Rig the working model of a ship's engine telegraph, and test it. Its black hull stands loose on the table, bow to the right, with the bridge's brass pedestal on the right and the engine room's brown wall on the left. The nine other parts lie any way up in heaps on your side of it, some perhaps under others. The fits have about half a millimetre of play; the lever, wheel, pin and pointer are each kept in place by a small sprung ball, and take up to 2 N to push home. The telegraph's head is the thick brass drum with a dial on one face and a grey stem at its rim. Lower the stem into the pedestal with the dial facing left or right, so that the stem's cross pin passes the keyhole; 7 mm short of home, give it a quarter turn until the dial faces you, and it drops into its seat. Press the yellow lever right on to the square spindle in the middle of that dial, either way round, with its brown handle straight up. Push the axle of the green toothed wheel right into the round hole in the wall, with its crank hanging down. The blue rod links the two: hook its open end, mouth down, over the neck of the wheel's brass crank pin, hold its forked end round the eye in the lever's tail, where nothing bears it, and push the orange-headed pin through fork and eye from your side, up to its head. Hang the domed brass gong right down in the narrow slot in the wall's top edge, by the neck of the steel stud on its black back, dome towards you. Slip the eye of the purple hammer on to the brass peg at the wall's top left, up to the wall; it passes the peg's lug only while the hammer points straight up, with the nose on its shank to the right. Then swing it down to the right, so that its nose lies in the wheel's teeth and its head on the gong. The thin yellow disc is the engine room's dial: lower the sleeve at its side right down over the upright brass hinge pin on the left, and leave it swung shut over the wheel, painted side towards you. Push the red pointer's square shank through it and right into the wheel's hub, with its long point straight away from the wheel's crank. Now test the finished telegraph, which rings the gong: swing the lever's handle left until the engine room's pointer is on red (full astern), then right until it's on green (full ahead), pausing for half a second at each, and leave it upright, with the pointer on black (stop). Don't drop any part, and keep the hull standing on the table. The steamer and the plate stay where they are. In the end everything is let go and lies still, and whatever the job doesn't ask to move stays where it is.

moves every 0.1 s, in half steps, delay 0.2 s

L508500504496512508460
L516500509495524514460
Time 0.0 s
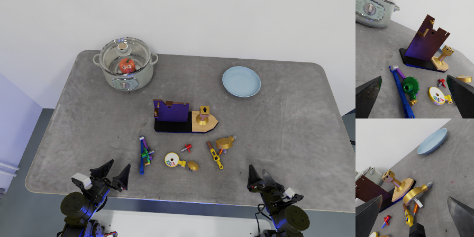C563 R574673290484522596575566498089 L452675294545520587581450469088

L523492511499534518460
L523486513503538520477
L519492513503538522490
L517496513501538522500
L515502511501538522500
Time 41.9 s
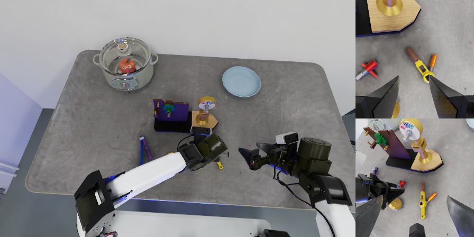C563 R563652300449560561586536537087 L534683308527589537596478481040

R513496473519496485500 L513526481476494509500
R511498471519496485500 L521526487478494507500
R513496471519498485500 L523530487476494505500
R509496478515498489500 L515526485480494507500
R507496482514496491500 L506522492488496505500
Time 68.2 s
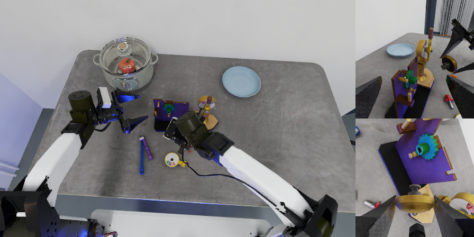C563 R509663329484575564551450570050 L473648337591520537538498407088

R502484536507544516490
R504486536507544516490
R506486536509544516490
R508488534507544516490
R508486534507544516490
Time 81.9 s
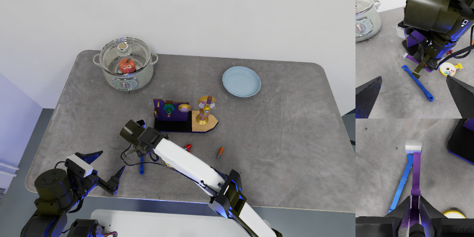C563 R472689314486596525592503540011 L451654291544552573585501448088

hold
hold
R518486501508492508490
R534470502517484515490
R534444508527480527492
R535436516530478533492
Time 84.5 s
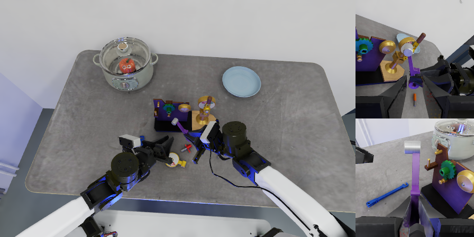C563 R509655316421542544551505586009 L498644306562527573571441461020

R500488494504496504492 L509500516
R498490496504496504492 L509502516
R498490496 L509502516
R498490496 L509502516
R500492496 L509502514
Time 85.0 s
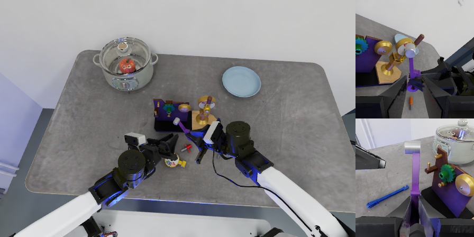C563 R510654315419540544549504587009 L501645309562526574570440462020

R500496498 L504500508
L502498506
L500500504
hold
hold
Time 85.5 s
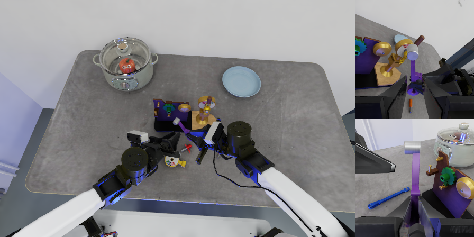C563 R510653315418538543548504587009 L502645310562526574570440462020

hold
hold
hold
hold
hold
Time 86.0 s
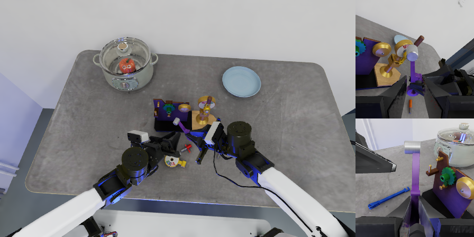C563 R510653315418538543548504587009 L503645310562526574570440462020

hold
hold
L508506510502498500500
L517510519502496498500
L517508517
L515500513
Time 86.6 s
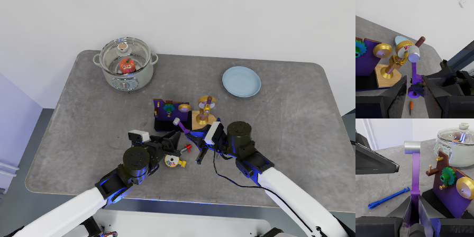C563 R510653315418538543548504587009 L504647313560526575572441463020

L515494513
L513496513
L508496510
L508496508
L512498509
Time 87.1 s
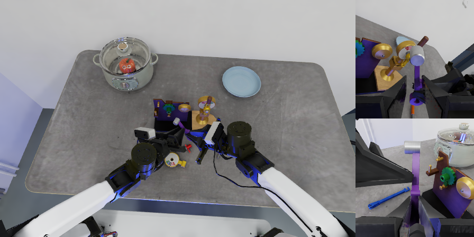C563 R510653315418538543548504587009 L506648316560526576572440464020

L510498507
L508496506
L508494504
L506496502
L504496500
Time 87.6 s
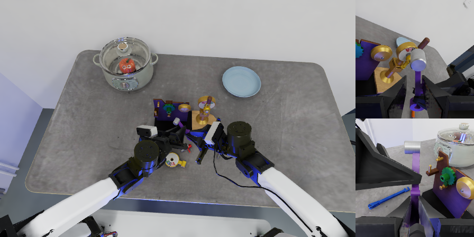C563 R510653315418538543548504587009 L508648318560525576572440464020

L504496500500502500481
L504496500500500500481
L500500502500498500494
L498502502500498500494
L498502502500498500495
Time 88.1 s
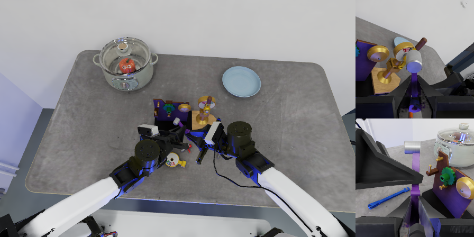C563 R510653315418538543548504587009 L508648317561525575571440463007

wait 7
R500500500500500500514
R500500500500500500509
R500500500500500500506
L506498494
R518492493 L506498494
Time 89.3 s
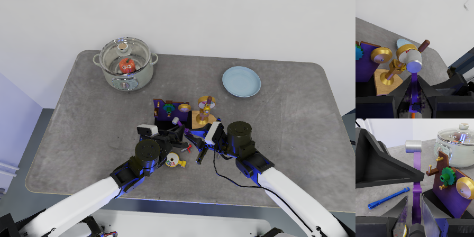C563 R510653315418538543548504588017 L508648318558525577572440465007

R535484484 L506500494
R546472500500496496540 L504500496
R547464518497490490540
R539468520497488490540
R531470524497486490538
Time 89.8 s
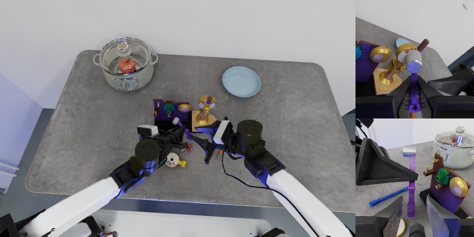C563 R518645316418539542546502589056 L508648318559525576571440464007

R528468537495482490525
R528464543497482490510
R528464539498480492500 L488508507502494506495
R528462537496478494500 L477516513507486514495
R526466533496478496500 L473518515509482516495
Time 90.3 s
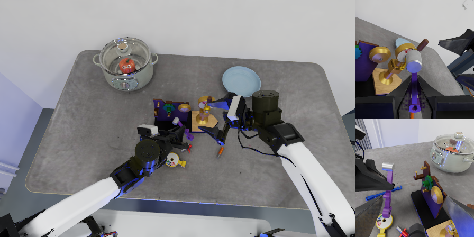C563 R524636326416544532536499593087 L508648318559525576572440464007

R521476521496480500500 L453518524511478517495
R517480515496482504500 L438516531513476519495
R513484511498486506500 L439512529511478517495
R506494502496492504500 L437506527511480517495
L431506530509480518495
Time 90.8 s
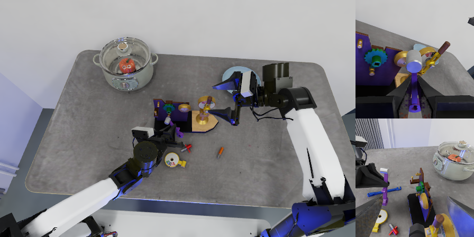C563 R529628334412543520522499598087 L496654323542527587585454473007

R502504498 L424508534509478520495
R502504500 L451504523507486514495
R502504500 L457496530507482518495
L454490540509478522495
L458488534509480518495
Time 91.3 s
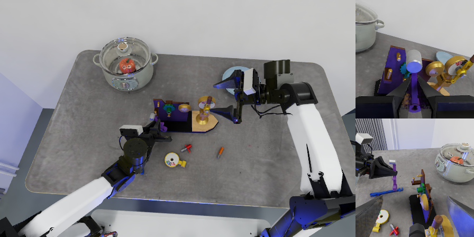C563 R529628334412543519521501598087 L484655329526527592593467483007

L484480531507482516495
L502472534505484514495
L504474532505484514495
L499484526503486514495
L497490516501492510495
